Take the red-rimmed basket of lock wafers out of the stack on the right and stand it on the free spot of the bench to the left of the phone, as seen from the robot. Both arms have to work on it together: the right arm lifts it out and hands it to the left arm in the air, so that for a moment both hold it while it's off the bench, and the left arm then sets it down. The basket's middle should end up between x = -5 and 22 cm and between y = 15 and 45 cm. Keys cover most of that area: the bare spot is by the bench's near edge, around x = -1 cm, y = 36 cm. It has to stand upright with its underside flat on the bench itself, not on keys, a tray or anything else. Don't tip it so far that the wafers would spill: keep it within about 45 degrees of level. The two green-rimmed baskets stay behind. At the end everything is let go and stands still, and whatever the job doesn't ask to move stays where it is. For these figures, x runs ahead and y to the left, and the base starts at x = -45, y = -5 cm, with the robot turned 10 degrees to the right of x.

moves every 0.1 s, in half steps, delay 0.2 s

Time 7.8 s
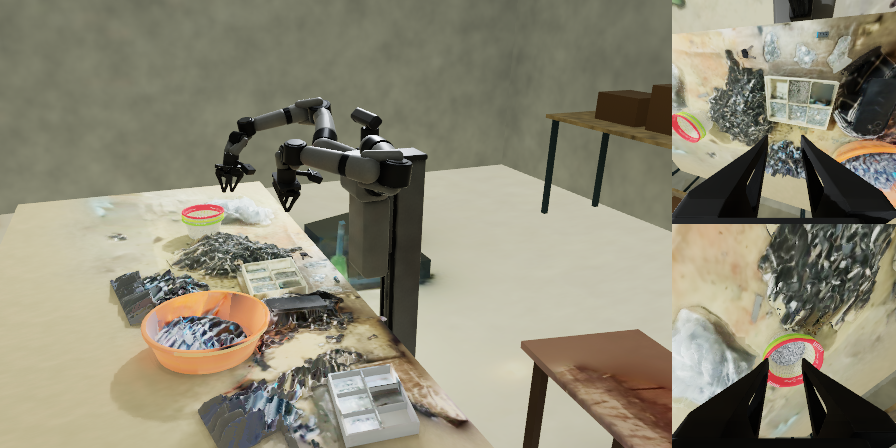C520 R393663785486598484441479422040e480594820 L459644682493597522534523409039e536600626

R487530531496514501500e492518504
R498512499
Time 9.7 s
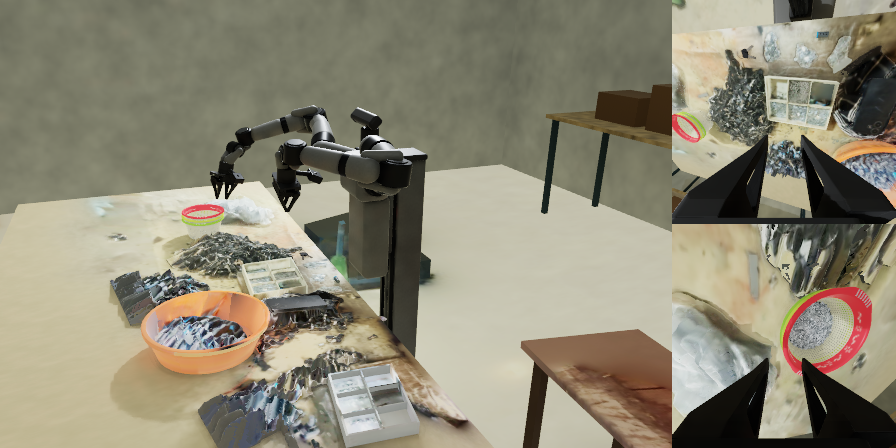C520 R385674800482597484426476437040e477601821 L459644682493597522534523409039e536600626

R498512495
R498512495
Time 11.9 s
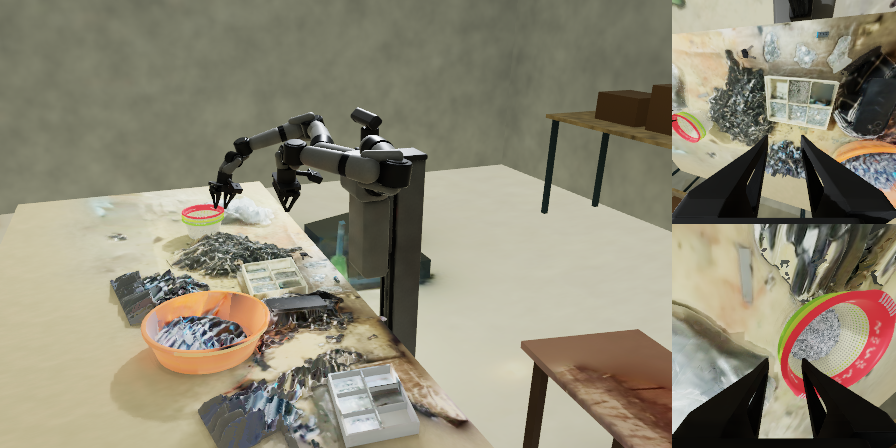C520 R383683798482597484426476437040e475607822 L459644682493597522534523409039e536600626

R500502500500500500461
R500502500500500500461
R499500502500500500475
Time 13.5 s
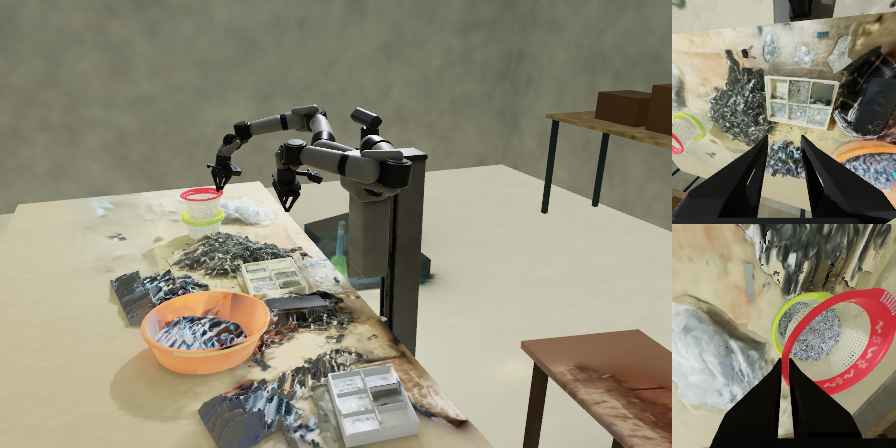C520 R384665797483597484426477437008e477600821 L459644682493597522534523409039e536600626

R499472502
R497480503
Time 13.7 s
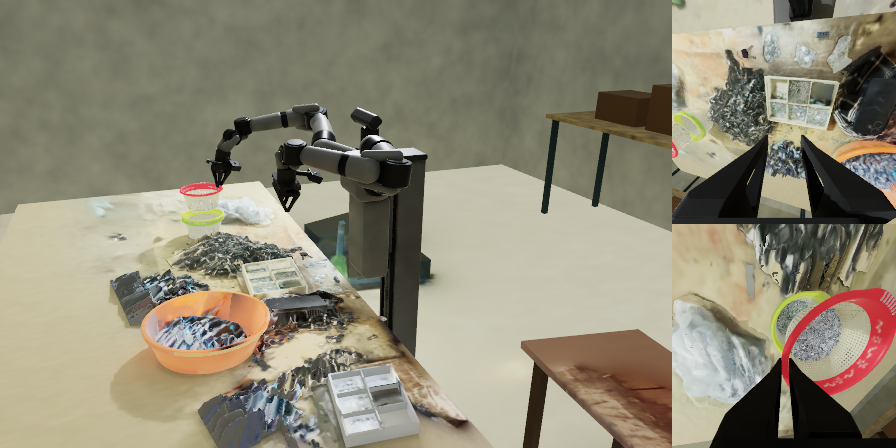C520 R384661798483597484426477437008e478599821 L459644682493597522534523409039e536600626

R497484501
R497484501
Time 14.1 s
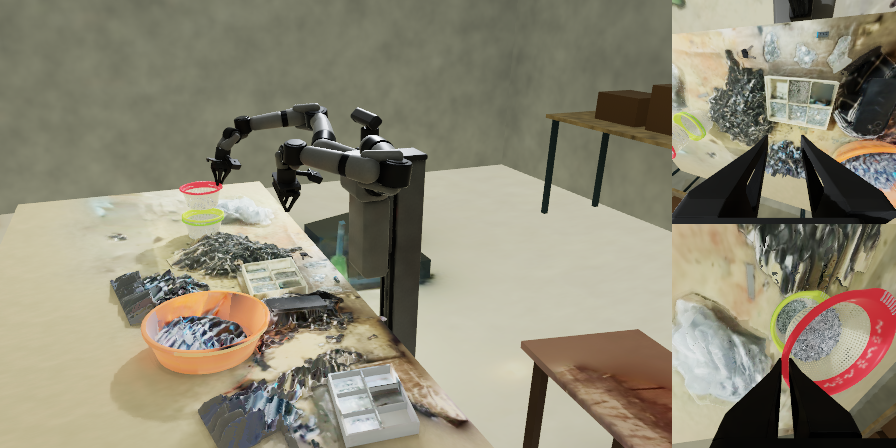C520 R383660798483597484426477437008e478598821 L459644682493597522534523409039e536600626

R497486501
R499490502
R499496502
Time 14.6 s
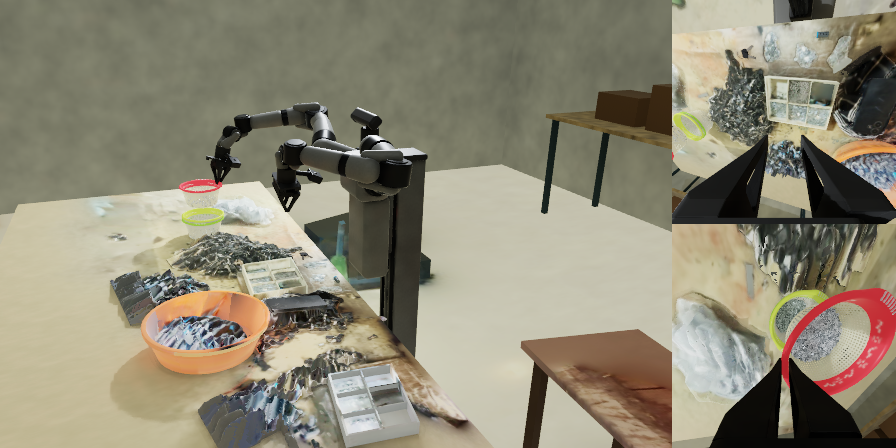C520 R383658798482597484426476437008e478598821 L459644682493597522534523409039e536600626

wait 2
R509506480499494497493e499506502
R531518424494478494493e496516505
R564526344489452490493e492528506
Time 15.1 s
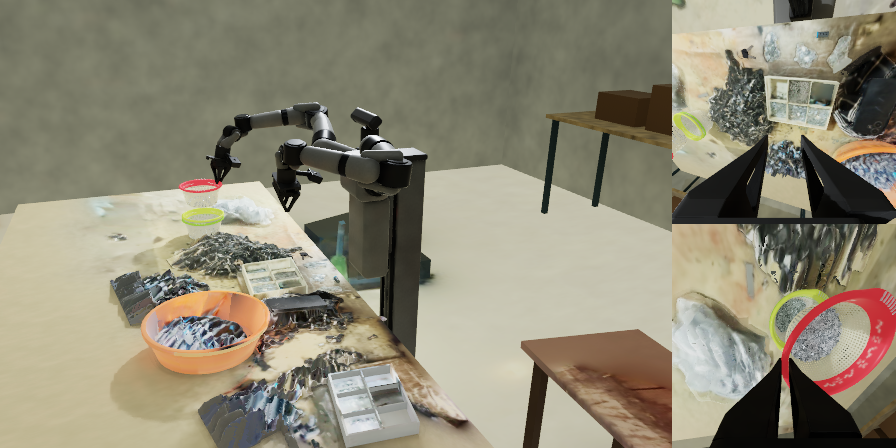C520 R383658798482597484426476437008e478598821 L459644682493597522534523409039e536600626

R606526268486426486493e478538501
R640500229487408493493e467538491
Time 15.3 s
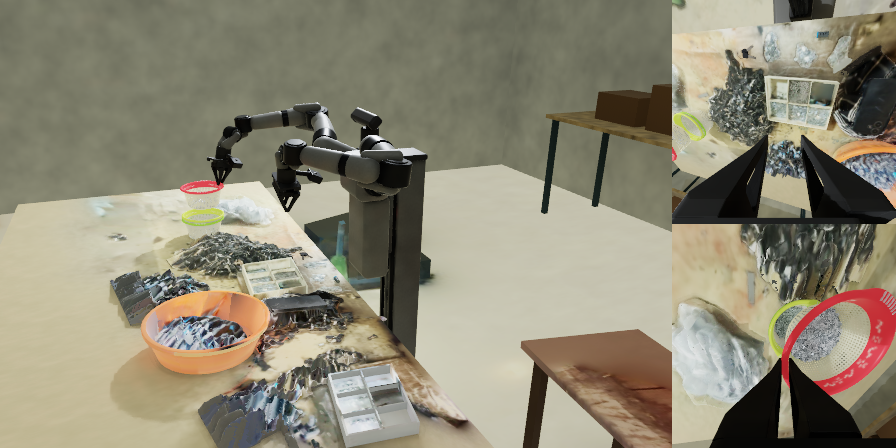C520 R387660790486597481431477431008e478599821 L459644682493597522534523409039e536600626

R673476230493398502493e459530477
R694462263499394508493e453518464
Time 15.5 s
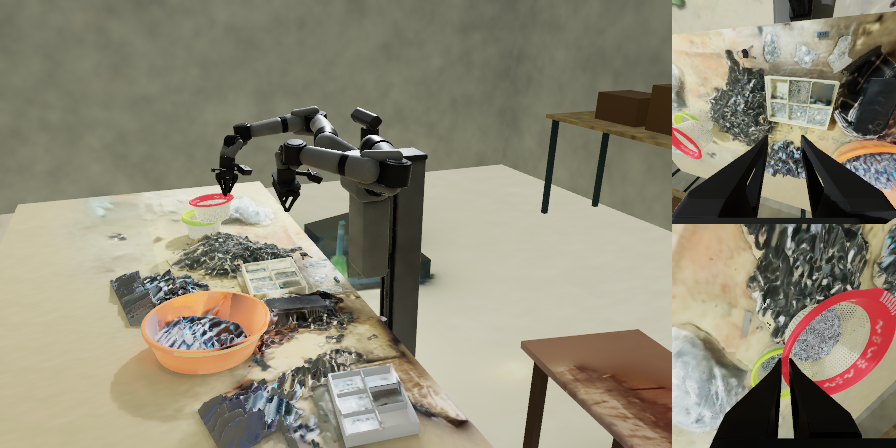C520 R399663767498597475450477416008e476603821 L459644682493597522534523409039e536600626

R694454312501402515493e451506457
R664462371504420518493e462496459
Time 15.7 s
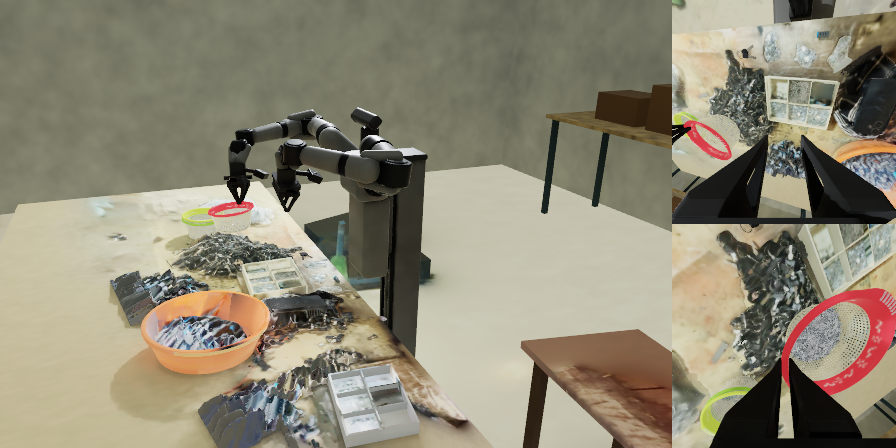C520 R417661741507596474482476405008e472606819 L459644682493597522534523409039e536600626

R609480432504448514493e476494472
R545496476502478507493e488498485
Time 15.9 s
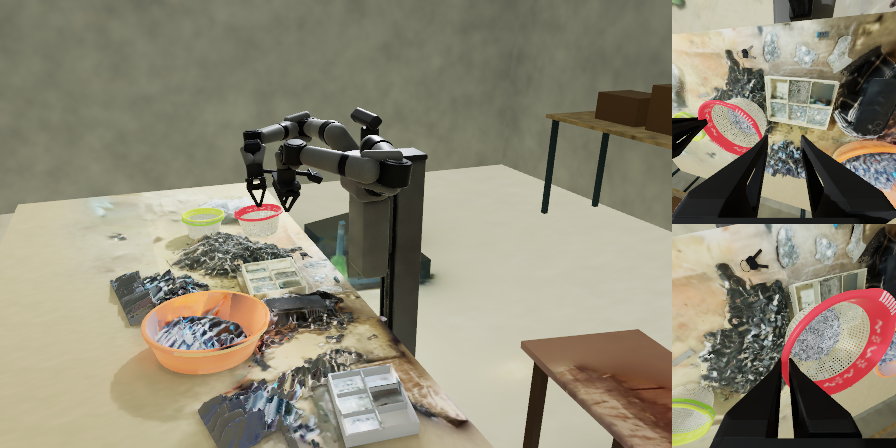C520 R436656724510597477515476404008e468606815 L459644682493597522534523409039e536600626

R508502494
R503506499
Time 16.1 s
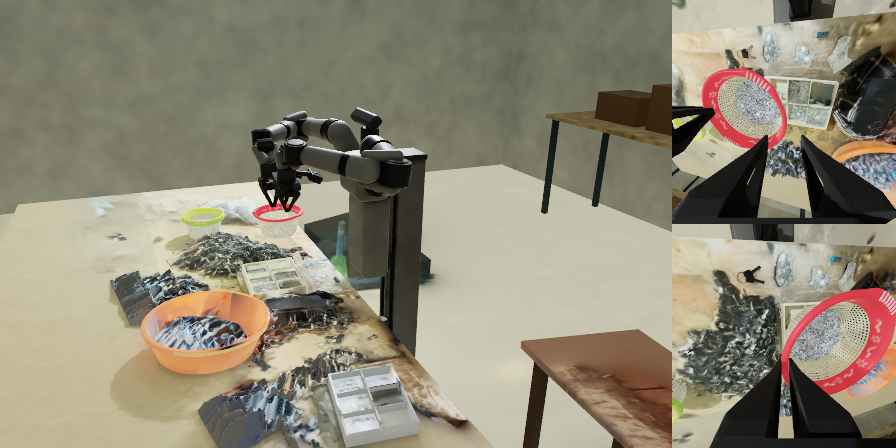C520 R445655718510597479530477407008e466606812 L459644682493597522534523409039e536600626

R504504499
R504504499
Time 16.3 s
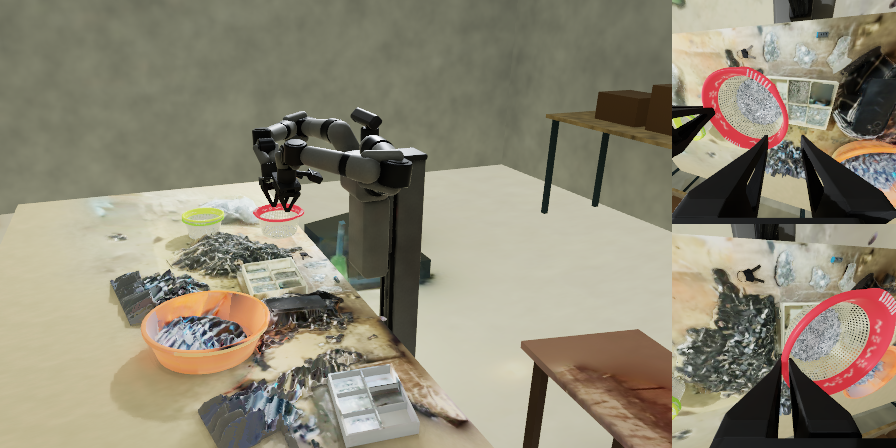C520 R445654718509597480531478408008e465605812 L459644682493597522534523409039e536600626

R504504499
R502504501
R502504501
hold
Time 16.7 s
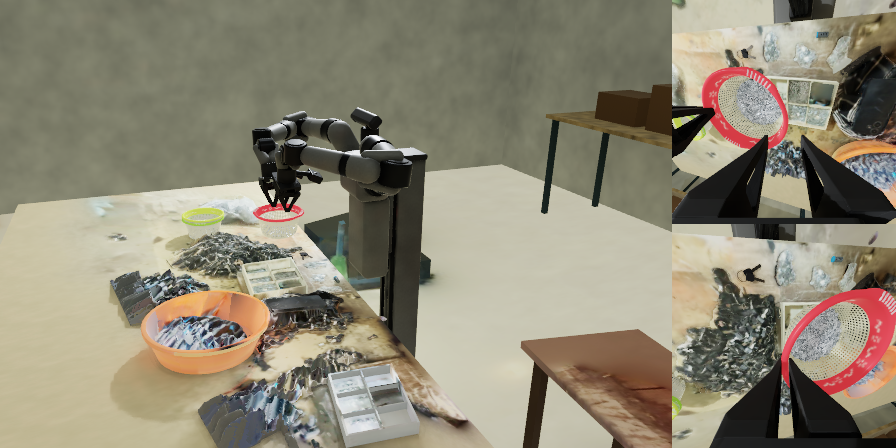C520 R445655718509597480531478408008e465605812 L459644682493597522534523409039e536600626

hold
hold
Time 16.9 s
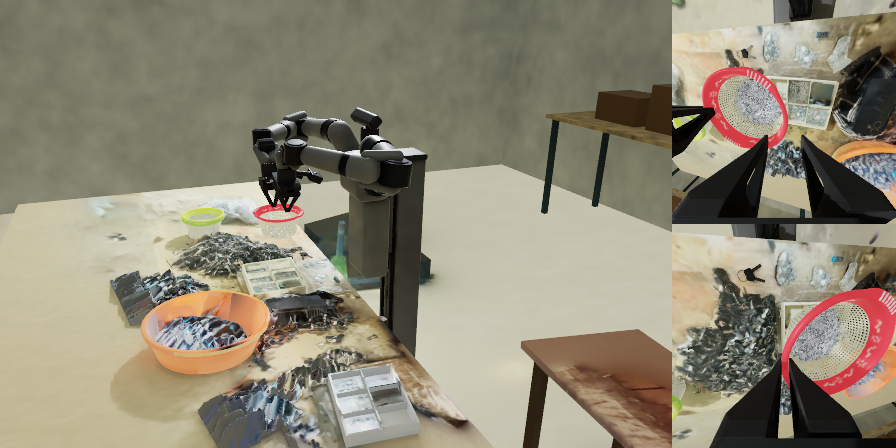C520 R445655718509598480531478408008e465605812 L459644682492597522534523409039e536600626

L499510502
L499520504
L497516501
L499518504
L498520506e500490506
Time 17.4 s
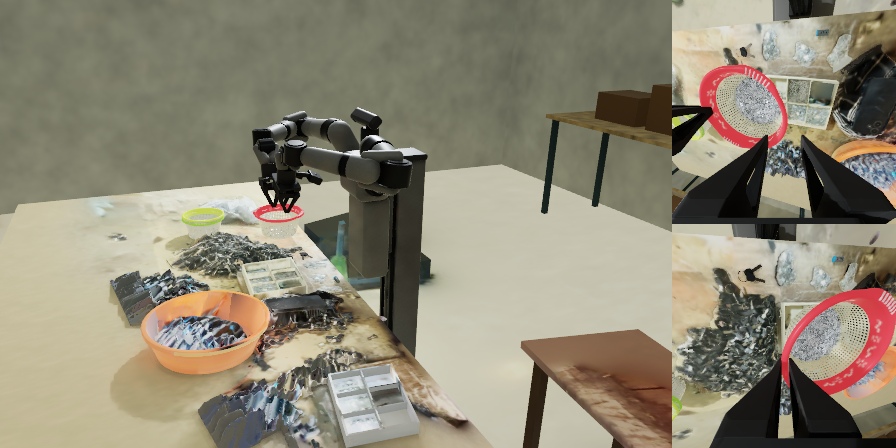C520 R445655718509598480531478408008e465606812 L459645681492597522534523409039e536600626

L499524508e499488508
L495514502
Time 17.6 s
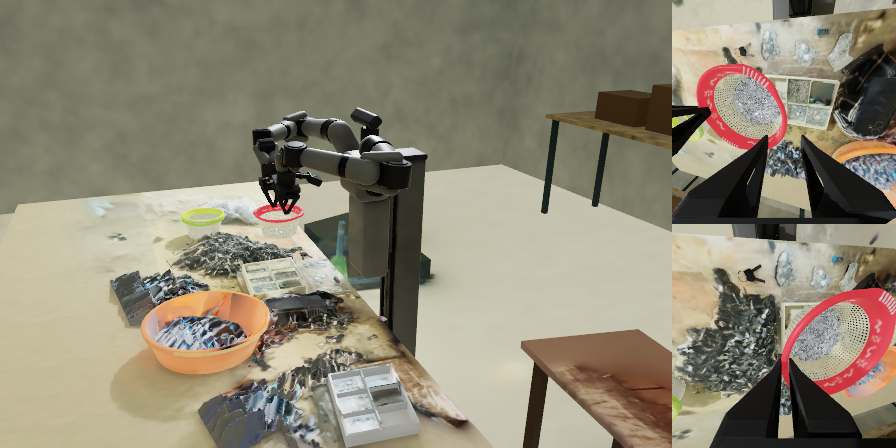C520 R445655718509598480531478408008e465606812 L459647682493597522534523409039e536600626

L495508502
L499514504
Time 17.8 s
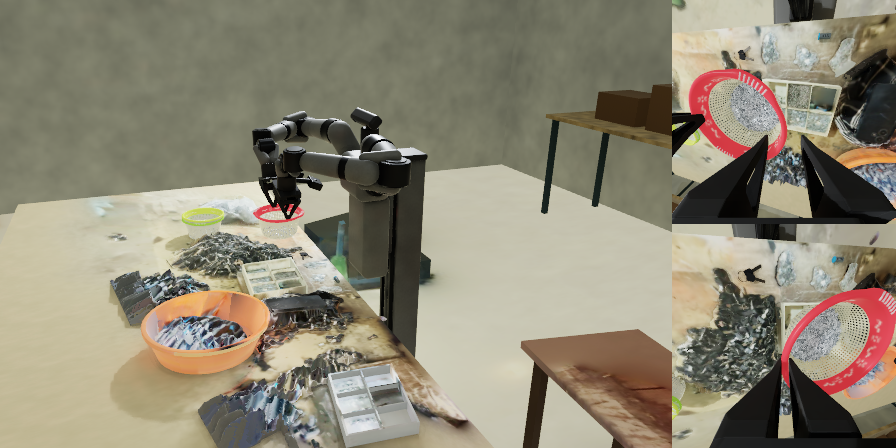C520 R445655718509598480531478408008e465606812 L459649682494597522535523409039e536600627

L501512504
L501512504
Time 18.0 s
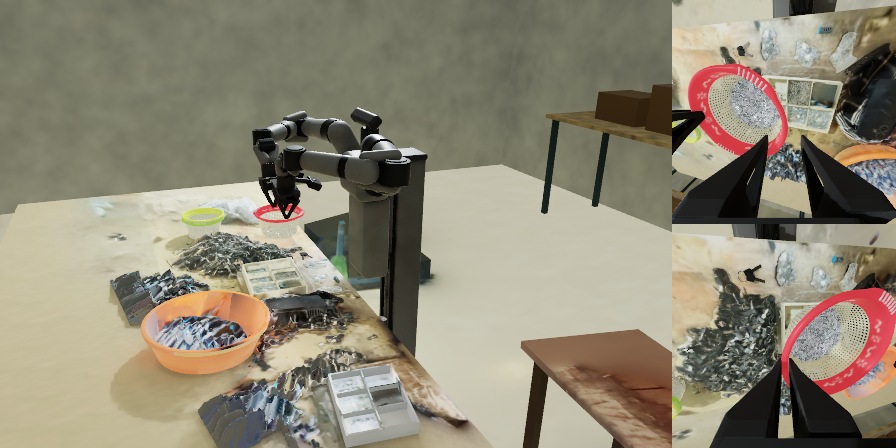C520 R445655718509598480531478408008e465606812 L458649682492597522534523409039e536600627

L499514504
L499516504e498492506
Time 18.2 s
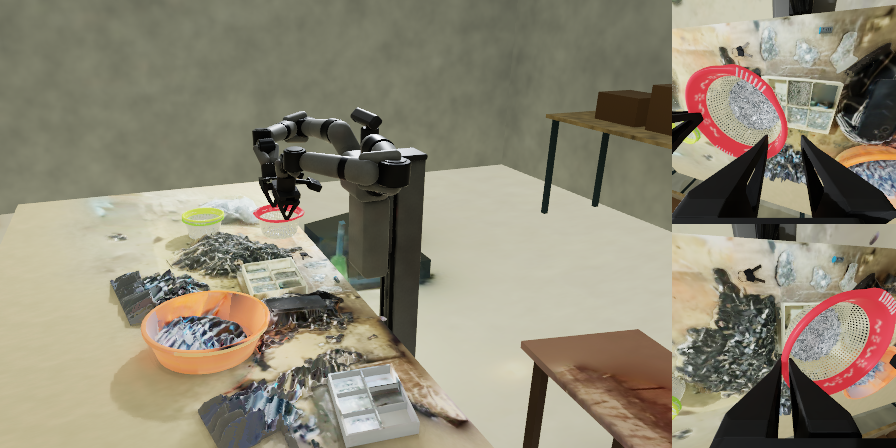C520 R445655718509598480531478408008e465606812 L458650682492597522534523409039e536600627

L501514504e499490508
L496506501
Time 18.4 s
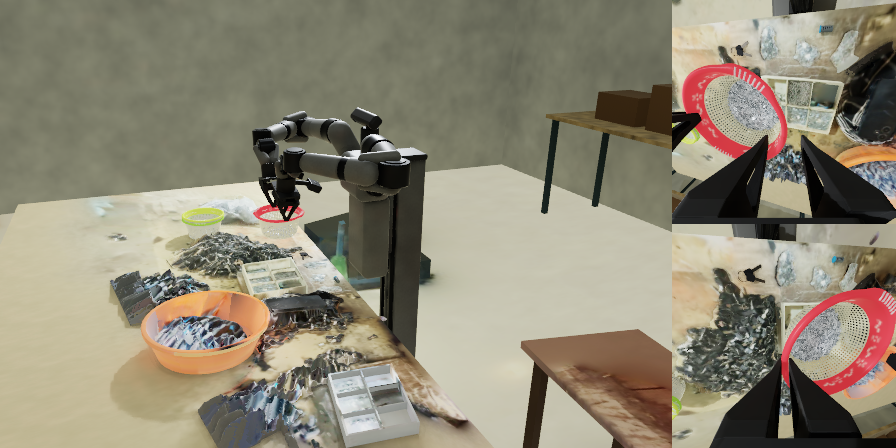C520 R445655718509598480531478408008e465606812 L458652683493597522534523409039e536600627

L495504502
L497510503
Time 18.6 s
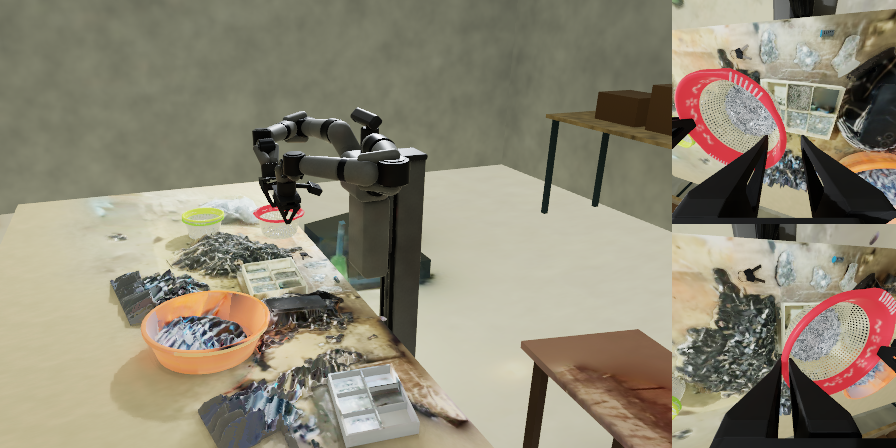C520 R445655718509598480531478408008e465606812 L459654683494597522535523409039e535599627

L499510504
L499510504
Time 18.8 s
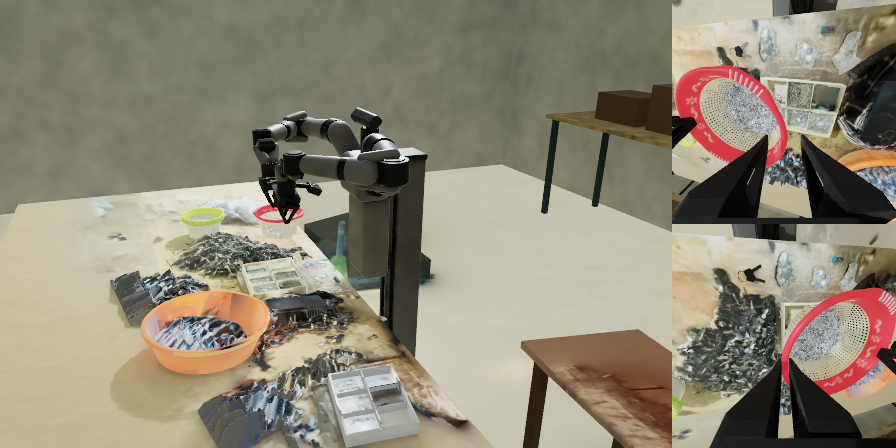C520 R446655718509598480531478408008e465606812 L458654683492597522534523409039e535599627

L501512504
L501512504e498492506
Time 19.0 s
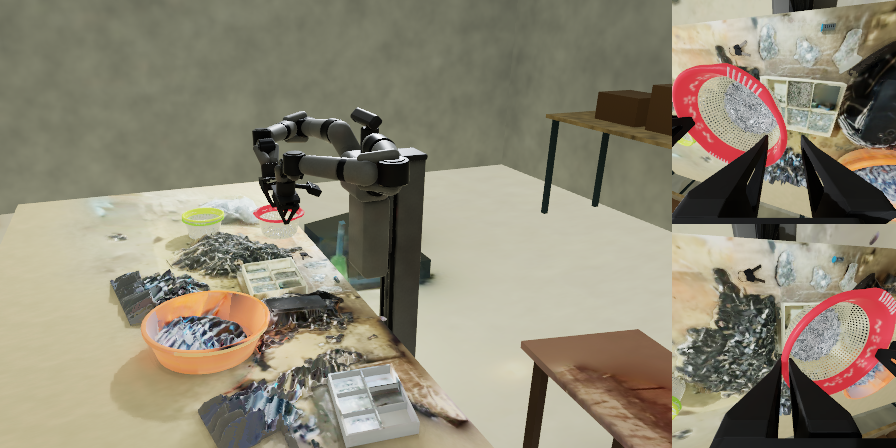C520 R446655718509598480531478408008e465606812 L458654683492597522534523409039e535599627

L501514504e498492506
L496504501
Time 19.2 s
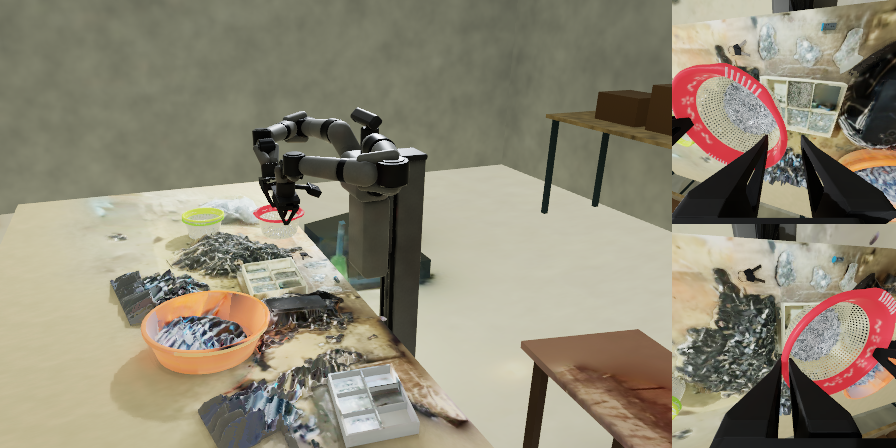C520 R446655718509598480531478408008e465606812 L458655683493597522534523409039e535600627

L496498501499502504461
L496500501499500502461
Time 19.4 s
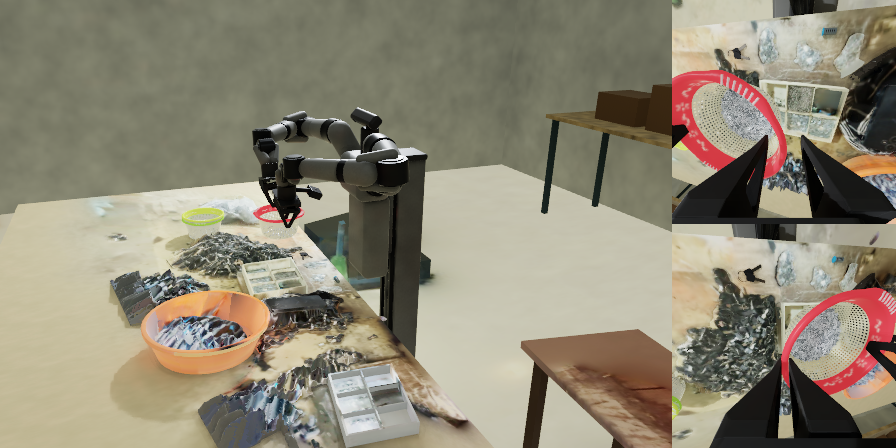C520 R446655718509598480531478408008e465606812 L459657684494597523535523409039e535599628

L497500501499500502475
L498500499499500502492
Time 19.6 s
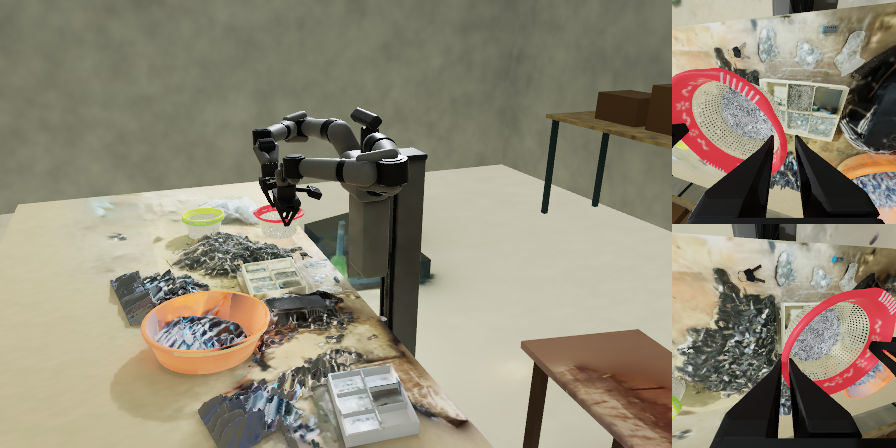C520 R446655718509598480531478408008e465606812 L458657684493597523534524409017e535599628

L498500499499500502492
L497500497497500501492
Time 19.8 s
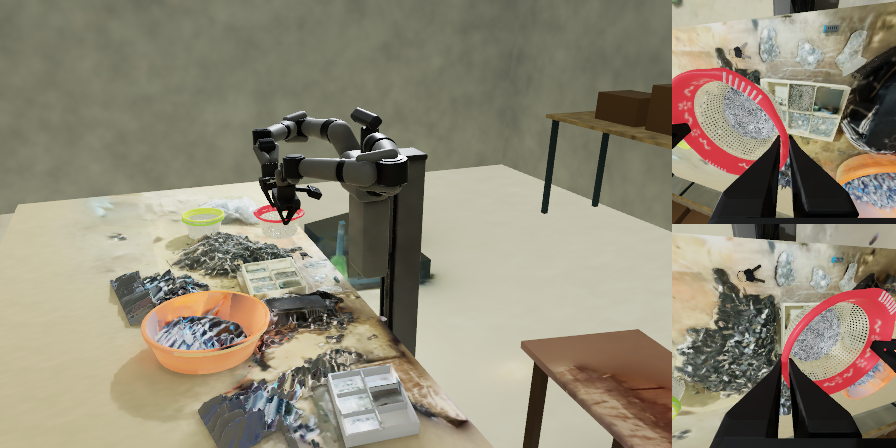C520 R446655718509598480532478408008e465606812 L458657684493597523534524409010e535599628

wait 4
R500500500500500500533
R500500500500500500533
R500500500500500500526
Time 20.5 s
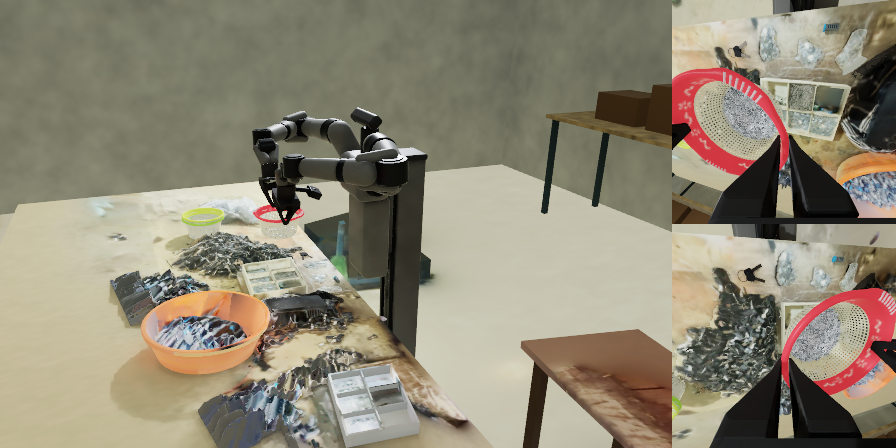C520 R445655718509598480532478408011e465606812 L458657684492597522534523409010e535599628

R500500500500500500507 L503498503
L503498503
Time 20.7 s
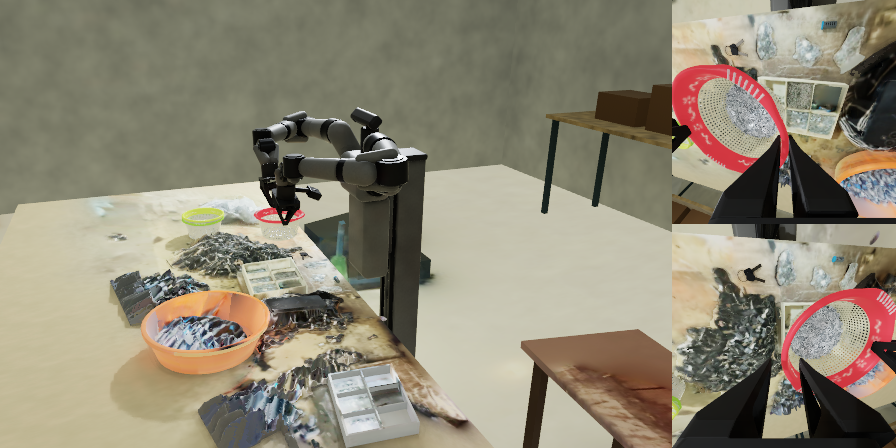C520 R445655718509598480532478408036e465606812 L458657683492598521534522409009e535599628

hold
hold
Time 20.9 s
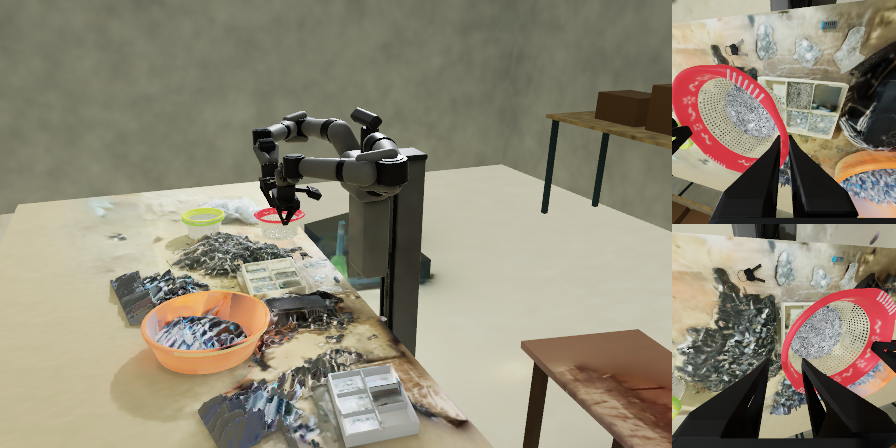C520 R445655718509598480532478408039e465606812 L458657683492598521534522409009e535599628

R499488502
R499476504
R495458509
R487446512e520458497
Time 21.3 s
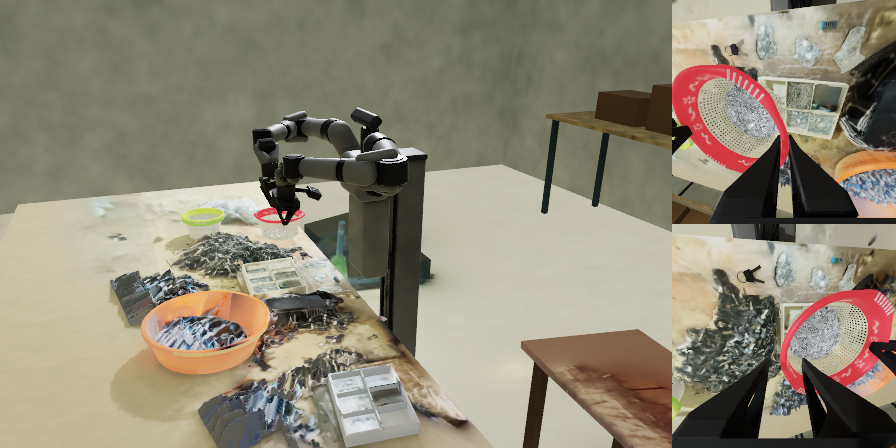C520 R446654718510597480532478408040e466605812 L458657683492597521534522409009e535599628

R486444514e523454495
R492448512
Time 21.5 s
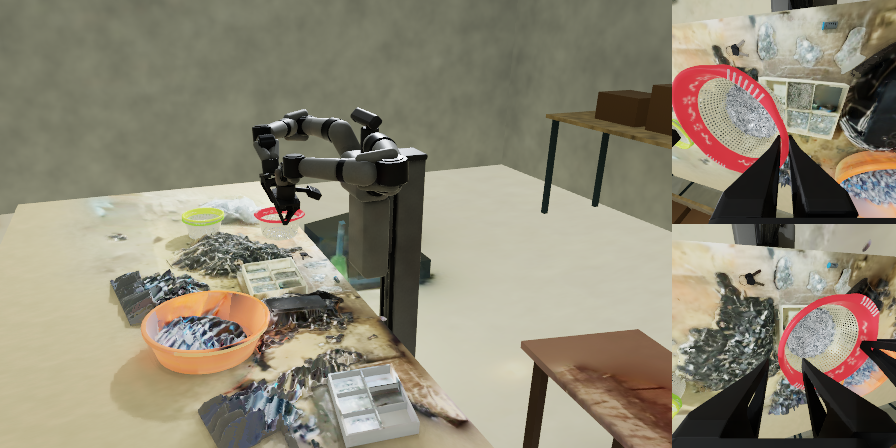C520 R446650719510597480532477408040e466603812 L458657684492597521534523409009e535599628

R493462508
R493476508
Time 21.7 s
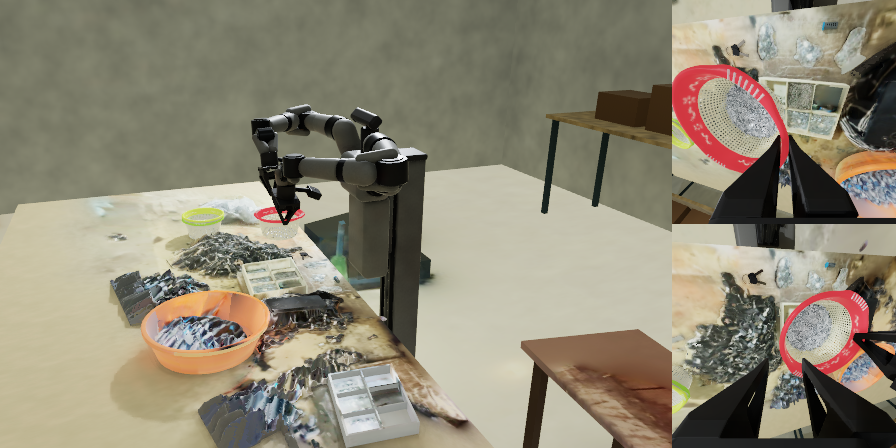C520 R445645720510597480532478408040e468599812 L458657684492597521534523409009e535599628

R494486506
R494492504e508486496
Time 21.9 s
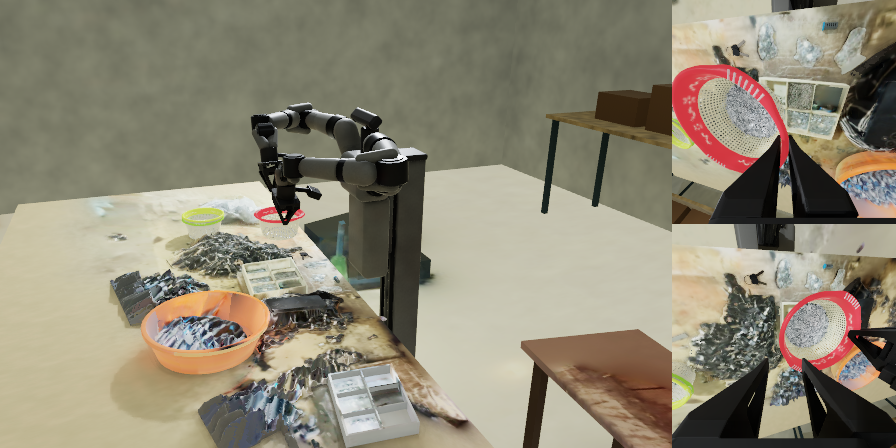C520 R445642720510597480532478408040e469598812 L458657684492597521534523409009e535599628

R494496504e508488496
R497496501
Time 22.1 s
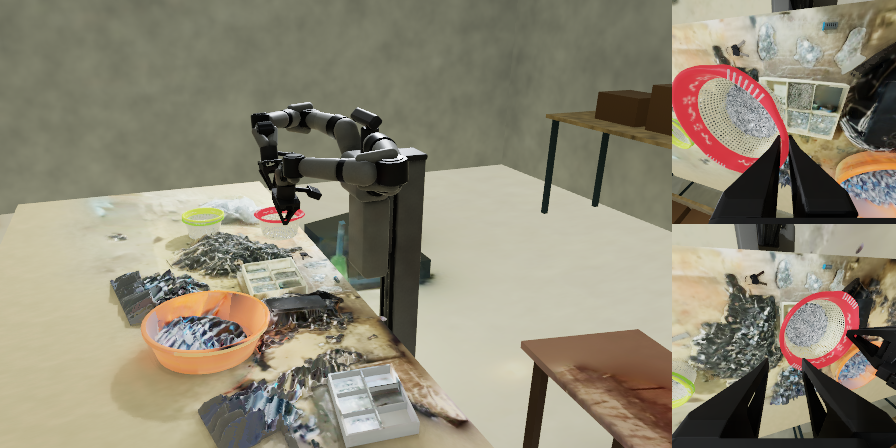C520 R445641721510598480532478408040e470597812 L458657684492597521534523409009e535599628

R498496499
hold
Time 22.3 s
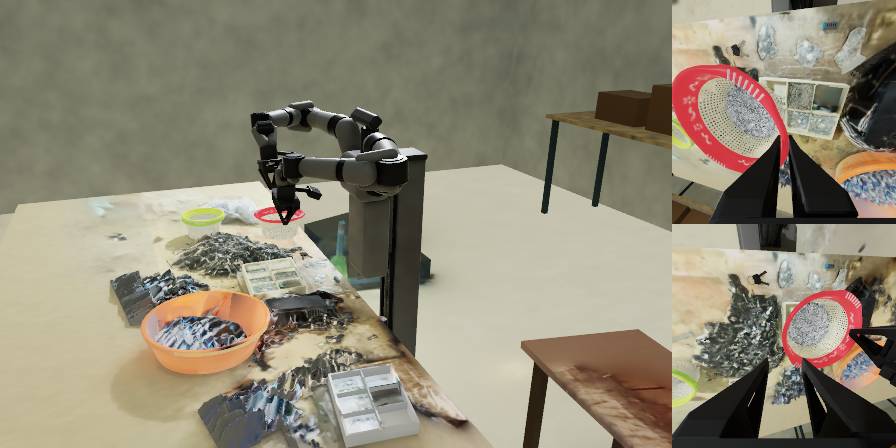C520 R445641721509598481532479407040e470596811 L458657684492597521534523409009e535599628

hold
L496504492501498498492e502500501
L493510466501490498492e512494502
L488518426501478498492e528488506
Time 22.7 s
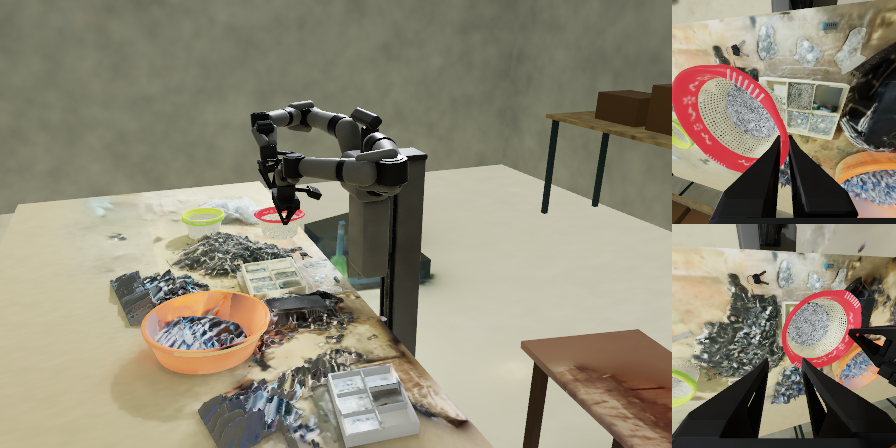C520 R445641721509598481532479408040e470596811 L458657684492597522534523409009e535599628

L490526384499466497492e543482511
L498532338496456499492e556476516
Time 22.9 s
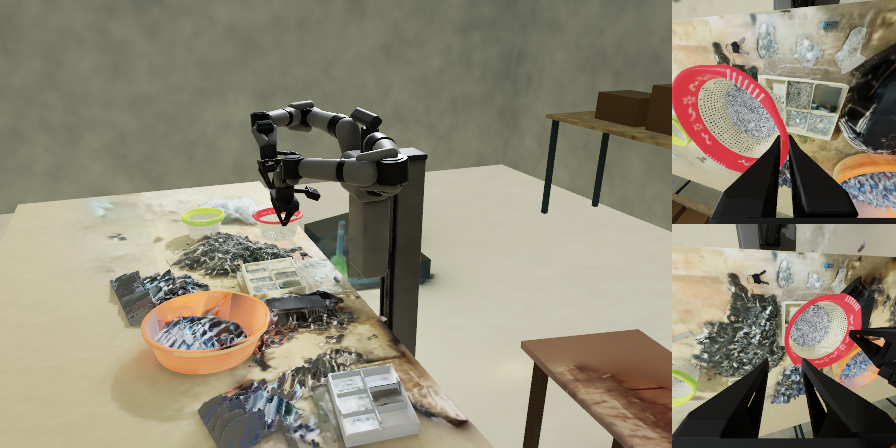C520 R445641721509598480532479408040e470596811 L457658681492597523538524411009e536598628

L520534307496448501492e567474522
L551530285496442501492e575474527
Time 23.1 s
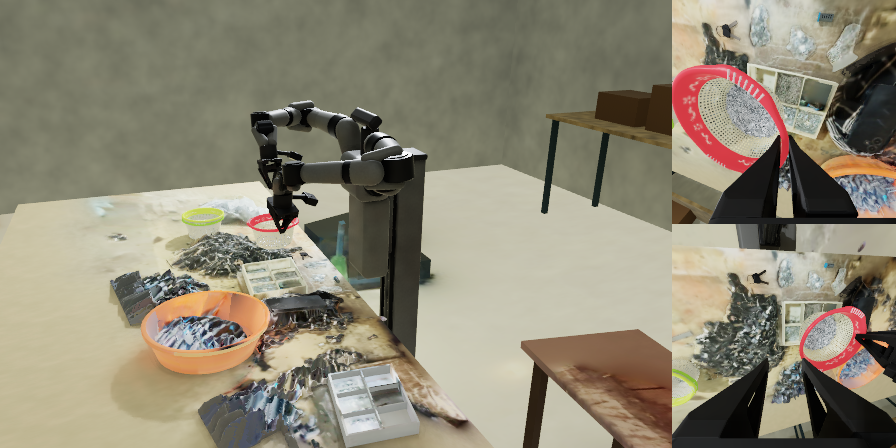C520 R445640721509598480532479408040e471596812 L456661669491597523549525417009e540596629

L587526268493438502492e582476531
L629520263493434502492e585480536
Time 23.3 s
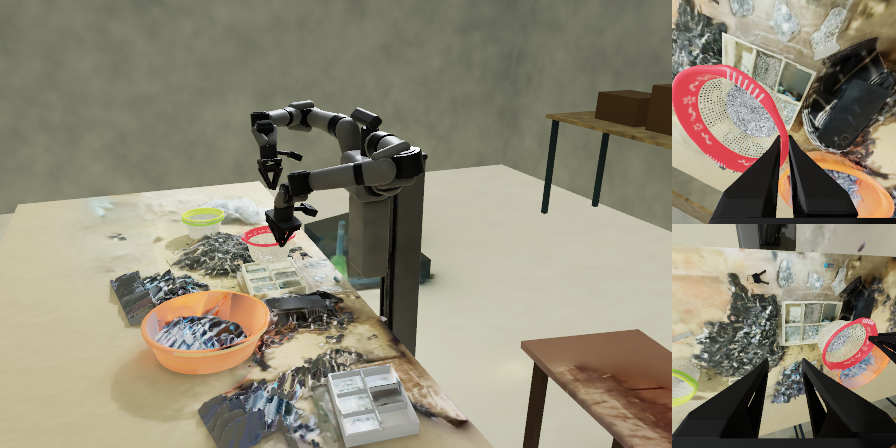C520 R445640721509598480532479408040e471596812 L459665650487597521564525427009e546594631

L669518276495434502492e586486543
L705514299495434502492e585490547
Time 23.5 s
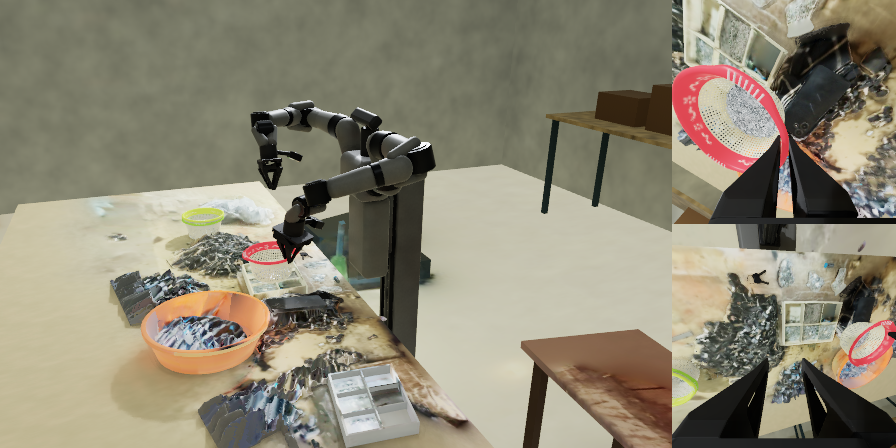C520 R444640721509598480532479408040e471596812 L468668627482597517578524443009e554592634

L729514333495436502492e582496550
L742516374496438501492e575504552
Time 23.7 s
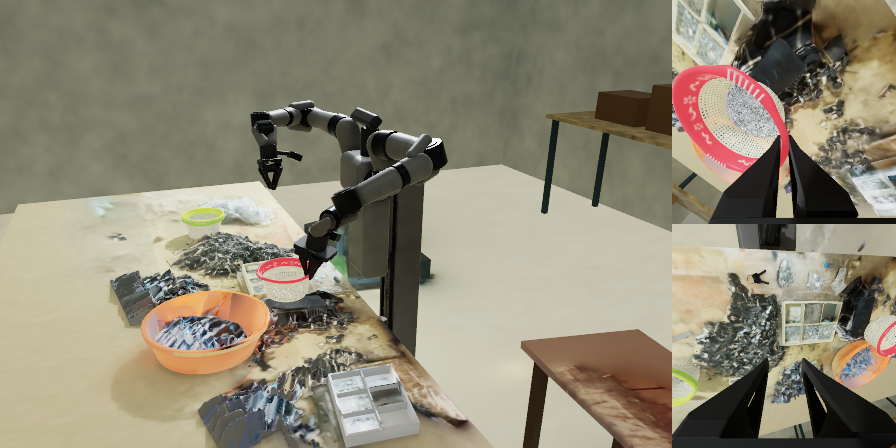C520 R444640721509598480532479408040e471596812 L485669606477597511589525462009e562591638

L732510408496446501492e567508549
L701500442496454505492e557510543
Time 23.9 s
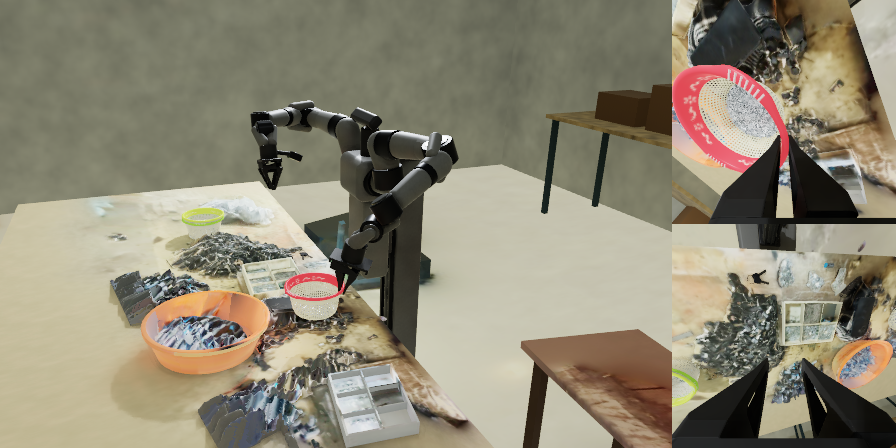C520 R444640721509598480532479408040e471596812 L509672591476597505595525483009e569591643

L670502469499462504492e545510535
L631508490501472503492e533510527
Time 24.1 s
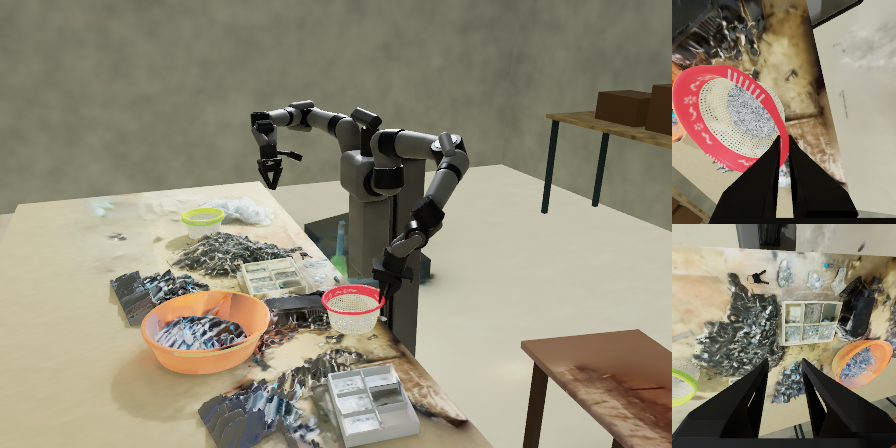C520 R445640721509598480532479408040e471596811 L532673583474597499597526501009e576591648

L582506497500484500492e520506516
L532500499e508502507
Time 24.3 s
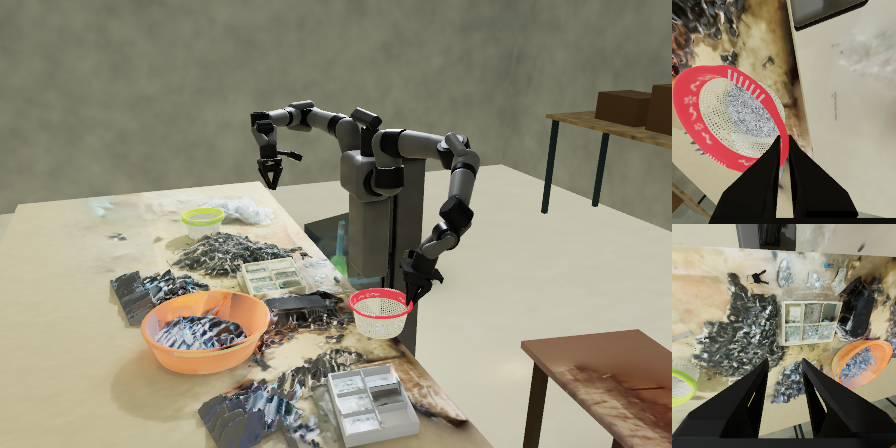C520 R445640721509598480532479408040e470596811 L547674580473596496595527513009e580592651

L504498499
L496498499
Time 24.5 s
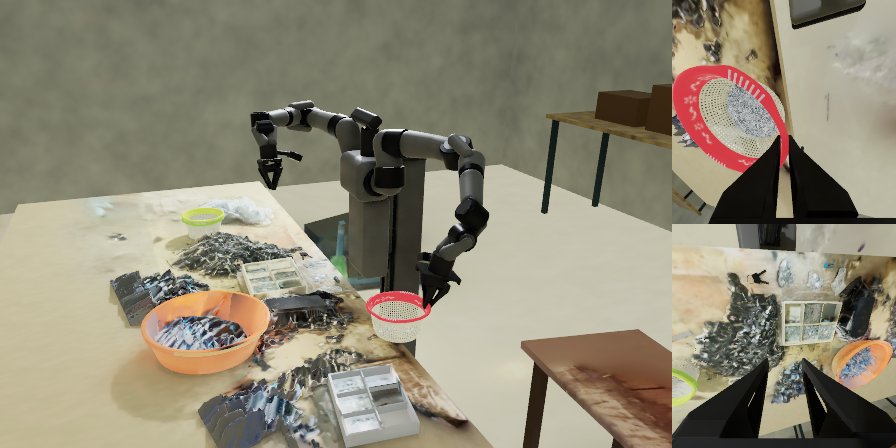C520 R445640721509598480532479408040e470596811 L555675580474596495594527519009e582593653

hold
hold
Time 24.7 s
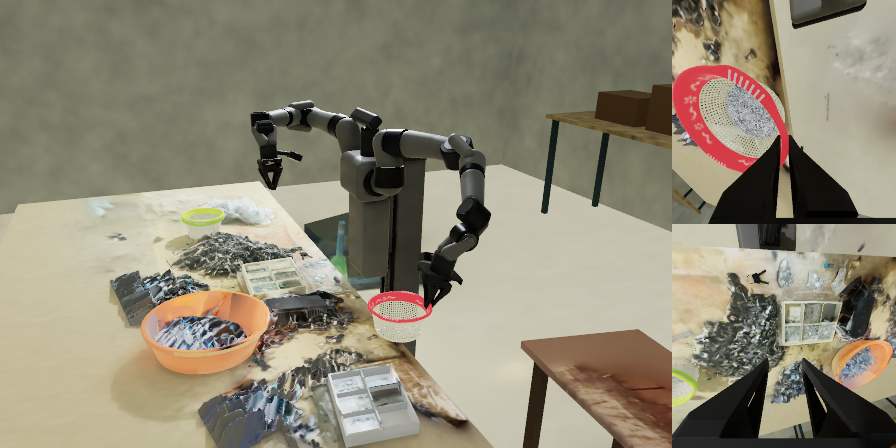C520 R445640721509598480532479408040e470596811 L555675580473596494594527519009e582593653

L498502499
L497506501
L499510504
